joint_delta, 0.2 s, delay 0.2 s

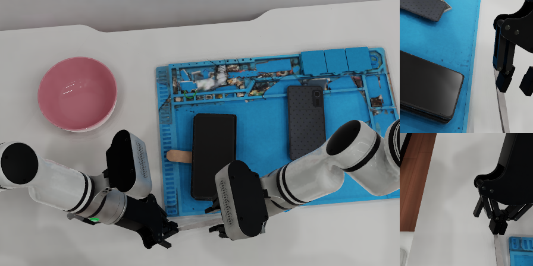R joints 89 83 -23 86 33 15 -131, 271 -20 104, -4 50 -86, 100 8 0, 25. L joints -51 -89 -29 -60 57 -54 68, 267 55 79, -21 -57 -80, -95 -8 31, 2. Camera 162 19 939, 30 -4 -95, -12 -99 0

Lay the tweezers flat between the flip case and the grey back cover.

R501501499500499501500499 L501498498501498499501498
